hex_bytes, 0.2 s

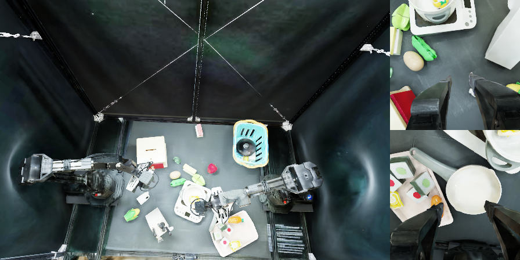R 166 1114 129, 4 100 -3, -15 3 99, 54. L -160 1079 230, 55 79 -27, -45 1 -90, 24. Camera 1236, 4 90 44, 100 -5 0

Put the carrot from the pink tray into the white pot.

6EC73287B78280B8491868008008008008008009D8
